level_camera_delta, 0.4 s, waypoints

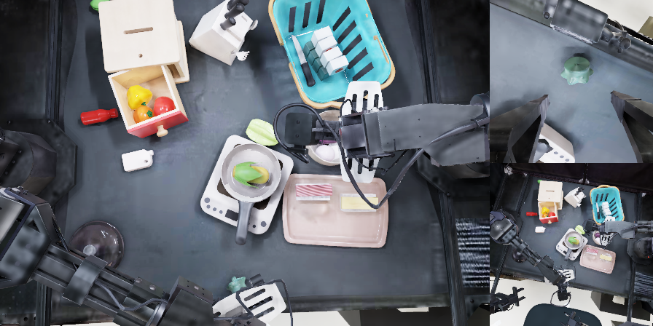R 200 556 126, 22 95 23, -5 25 -97, 46. L -17 614 -166, 0 100 1, -90 1 -45, 59. Camera 699, 0 99 13, 100 0 0

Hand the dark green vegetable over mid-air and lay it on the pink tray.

R501500501500500500499 L497571504500500500501
